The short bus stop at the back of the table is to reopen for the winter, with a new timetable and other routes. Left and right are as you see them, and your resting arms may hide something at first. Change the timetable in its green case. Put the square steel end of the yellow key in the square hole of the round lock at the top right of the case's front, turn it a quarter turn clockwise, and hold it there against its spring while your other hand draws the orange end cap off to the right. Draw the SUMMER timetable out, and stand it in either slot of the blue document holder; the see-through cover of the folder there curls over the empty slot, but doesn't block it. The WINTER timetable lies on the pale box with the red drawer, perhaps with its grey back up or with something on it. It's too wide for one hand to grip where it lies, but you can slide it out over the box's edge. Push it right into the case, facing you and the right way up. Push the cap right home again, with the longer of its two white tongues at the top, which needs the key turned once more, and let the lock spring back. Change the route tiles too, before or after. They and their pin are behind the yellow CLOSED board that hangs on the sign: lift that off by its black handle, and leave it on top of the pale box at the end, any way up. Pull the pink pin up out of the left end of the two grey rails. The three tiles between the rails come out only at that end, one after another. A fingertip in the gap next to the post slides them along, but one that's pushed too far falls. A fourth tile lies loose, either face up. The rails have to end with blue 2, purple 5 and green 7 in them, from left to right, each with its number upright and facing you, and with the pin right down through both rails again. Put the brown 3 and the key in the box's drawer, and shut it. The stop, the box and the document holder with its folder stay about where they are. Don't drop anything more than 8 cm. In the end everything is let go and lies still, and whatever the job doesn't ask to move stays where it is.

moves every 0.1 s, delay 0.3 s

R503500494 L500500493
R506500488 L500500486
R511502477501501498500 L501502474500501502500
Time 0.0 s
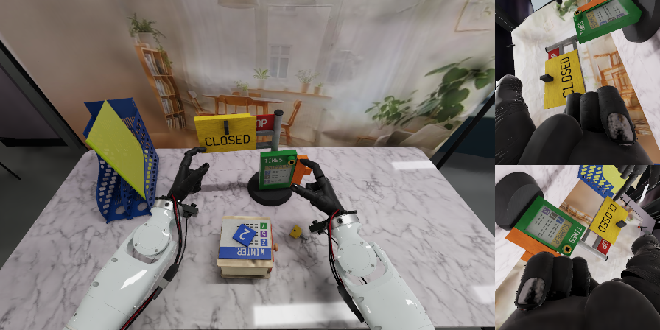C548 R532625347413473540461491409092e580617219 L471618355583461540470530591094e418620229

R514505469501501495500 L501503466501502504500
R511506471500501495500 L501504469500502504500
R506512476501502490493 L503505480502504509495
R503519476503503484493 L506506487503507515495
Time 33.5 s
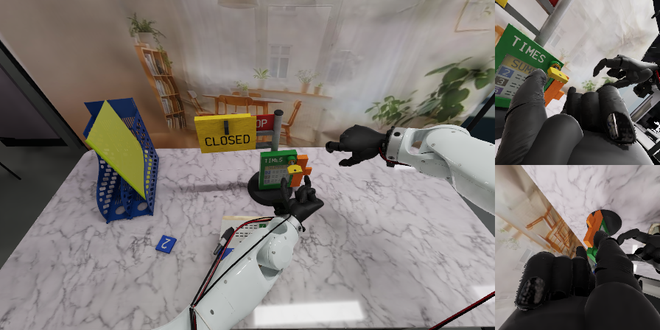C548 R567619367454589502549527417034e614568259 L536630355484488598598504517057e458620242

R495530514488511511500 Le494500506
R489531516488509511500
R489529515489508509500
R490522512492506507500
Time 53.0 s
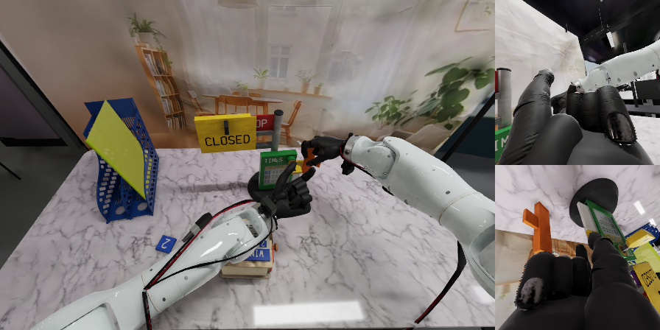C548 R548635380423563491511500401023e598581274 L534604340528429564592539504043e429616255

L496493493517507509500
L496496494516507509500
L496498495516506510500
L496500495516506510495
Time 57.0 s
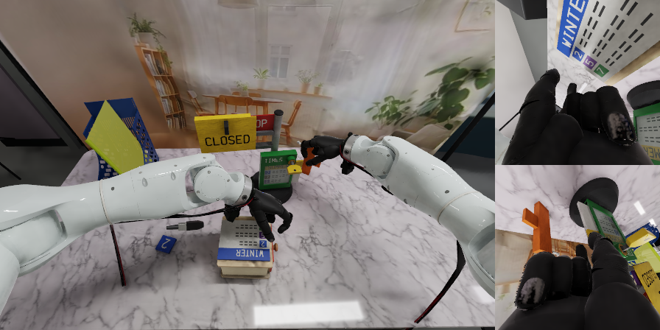C548 R548635380423563491512500401023e598581274 L516640313536563431556545570031e411578285

L499503498504502502500
L499502498503501501500
hold
hold
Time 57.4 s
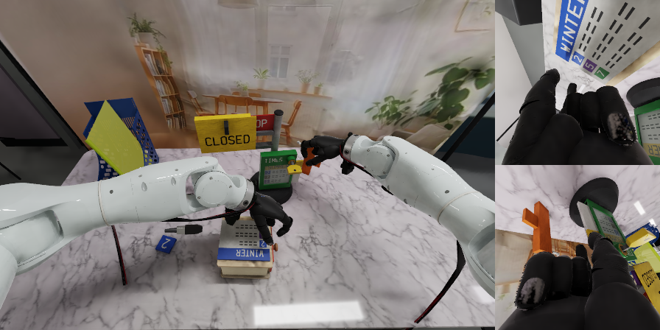C548 R548635380423563491512500401023e598581274 L516641311531568433557543570031e410577285

hold
hold
R497503499 L499505500
R494505499 L498509499
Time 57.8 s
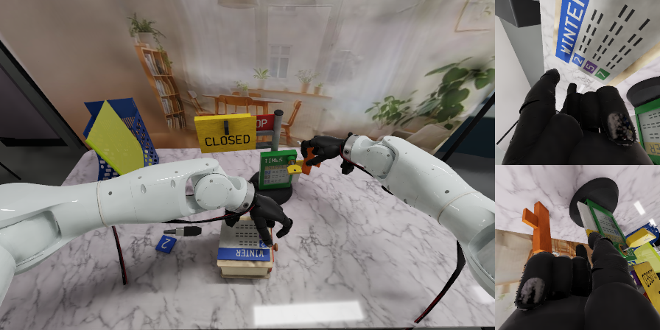C548 R548635380423563491512500401023e598581274 L515641310530569434557542571031e410577285

R488510499 L495515498
R484514498 L494518498500501501500
R486513497 L490514498
R491510498 L488507499
R495505499 L486503500
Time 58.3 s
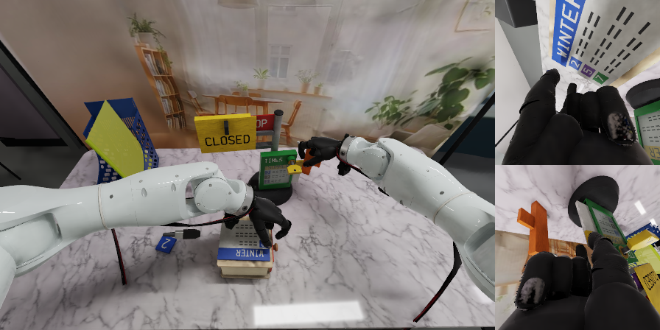C548 R545637380423563491511500401023e597582275 L514645310530570435557542571031e410578284

R498503499 L486502499
R500501499500500500475 L486501499
R500501500500500500475 L487501499
L490501500
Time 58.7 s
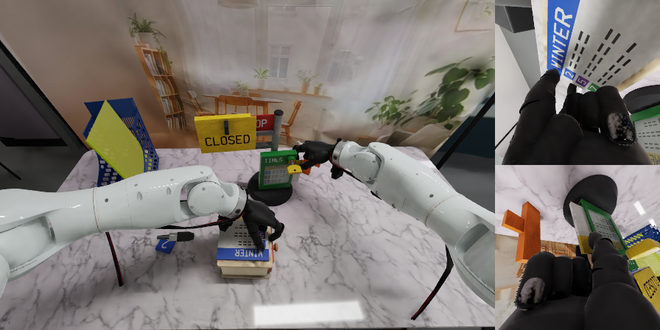C548 R541640380423563491512500401023e595583275 L510647310529570435557542571031e407578282

L492501500
L492500500
L492500500
L494501499
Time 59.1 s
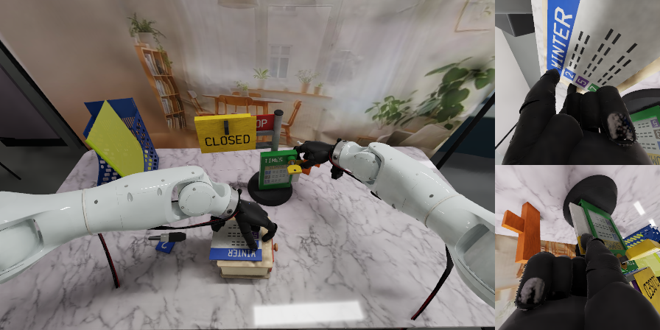C548 R541640379423563491512500401006e595583275 L505647310530570435557542571031e404577281

L495501499
L493501500
L495501500
L497501500
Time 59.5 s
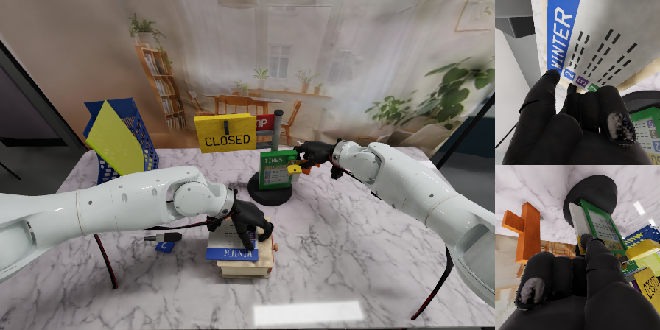C548 R541640379423563491512500401006e595583275 L503647310530570435557542571030e402577280

hold
hold
R507501500 L501494499
R514501501 L502488499
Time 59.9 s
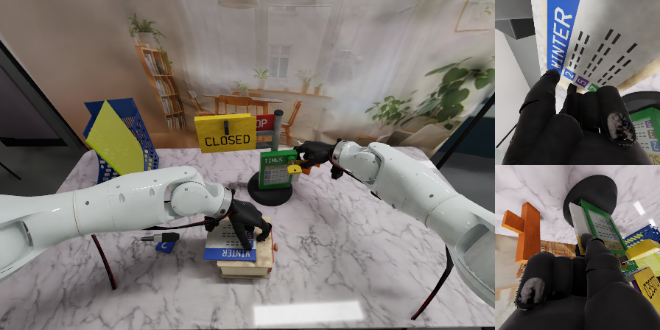C548 R541640379423563491512500401006e595583275 L502647310530570435557542571030e402577279

R525501502 L501474499501496498500
R534500504 L498464499503493495500
R526500503 L498475499503495496500
R527500504 L492481499504492495500
R530499503 L487480499506487493500
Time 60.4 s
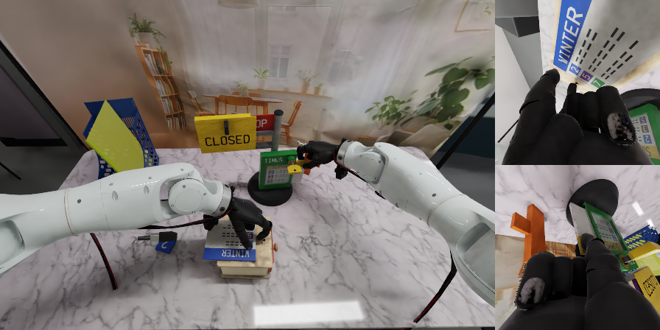C548 R546640380423562490513500401006e595583275 L502641309533570436555541573030e399575278

R537499505 L481477498507484492500
R536498505 L481477496506484491500
R530498505 L482477496506484491500
R526498504 L482478496507484491500
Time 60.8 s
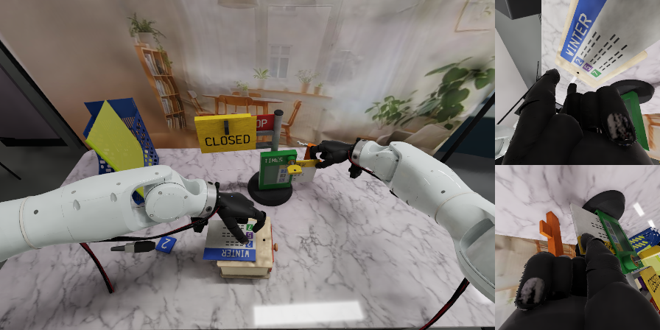C548 R558641381423563490512499401006e595581276 L498632310547571447546531583030e390572270

R521499498 L483479498507484491500
R519499493500499500499 L485480501506484492500
R512499479500497500499 L491483508504486493500
R508499468500496500499 L496485513504487493500
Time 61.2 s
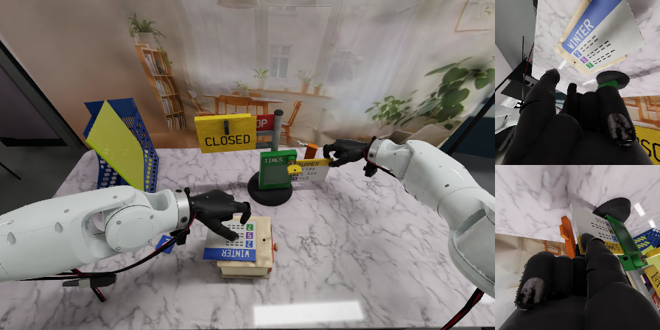C548 R569640382423563490512500401006e593580278 L492623309566568468529517594030e380569256

R502500466500496501499 L498489514504489494500
R499500467500495501499 L502491517503491495500
R499499465501495501499 L505492523502490495500
R502499462500495500499 L507490527503489494500
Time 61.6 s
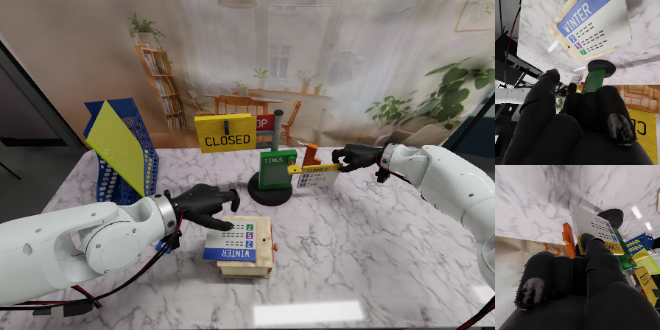C548 R574640374424563488515500401006e601579272 L488616313577562487511507599030e376568250

R500500474500497500499 L505494517502494496500
R492493478500498501499 L506495517502494496500
R484488474500498501499 L506494524502492495500e510517509
R482486471500497500499 L508493526502491495500e512519511
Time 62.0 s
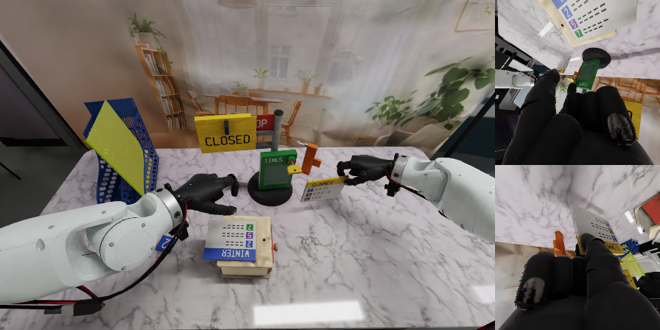C548 R575640360424563483521500402006e610577261 L489613322582557501497503600030e378571253

R476482480 L506495519502493496500
R471478489500500500499 L505497511501496497500
R468475494 L503498509500497498500
R479482496 L502498507
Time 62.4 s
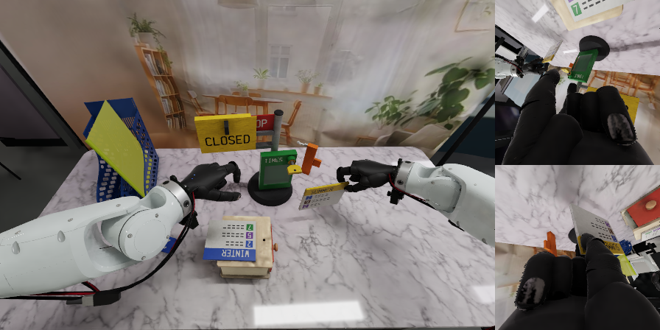C548 R571636352424563482523500403006e615573253 L491611330584553510488501599030e381575256

R479483497501500501499 L501498503
R475482496500502500499
R466476494
R478483496501500501499
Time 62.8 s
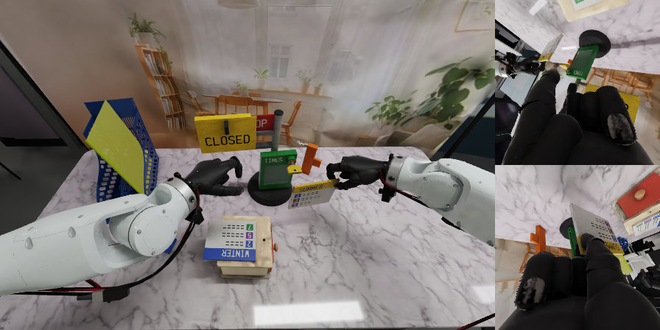C548 R561629349424563482523500403006e618569250 L492610333585551514483500599030e383577258

R477487495
R472488493501502500499
R464486490
R476489493
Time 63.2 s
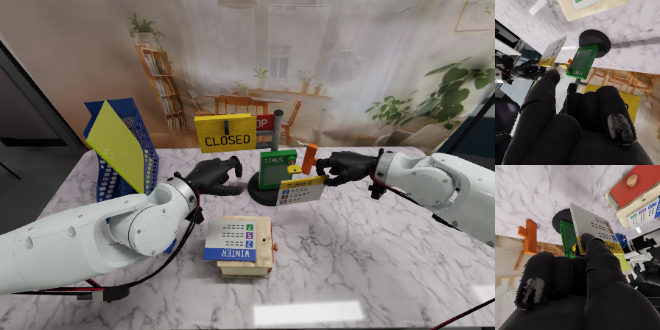C548 R551622347424563484521499402006e618568249 L492610333585550514483500599030e383577258

R480492495500500501499
R480494495
R478494493501500501499e498507501
R483495494e498507500
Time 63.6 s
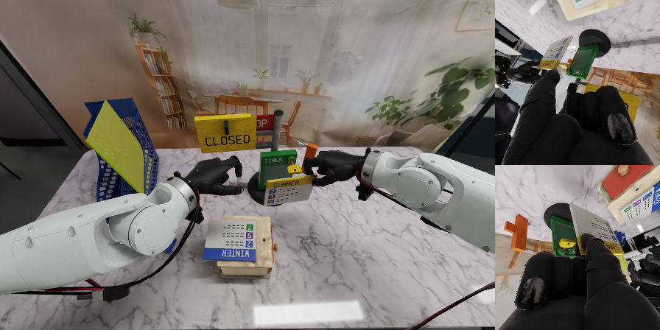C548 R541619344424563485519500402006e618568249 L492610333585550515483500599030e383577258

R486497495500501500499
R488497496
R492497497
R494498498
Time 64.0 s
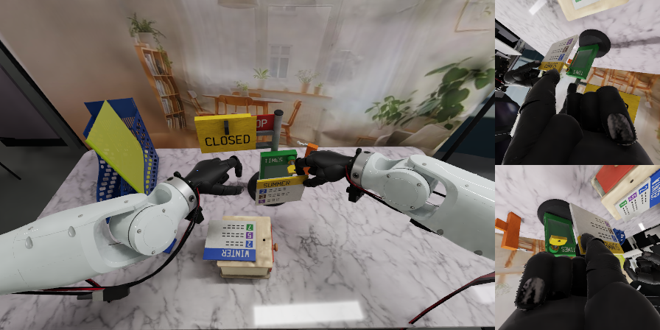C548 R534617342423563487517500402006e618569250 L492610333585550514483500599030e383577258

R494498499
R491497498
R491497497
R493497498
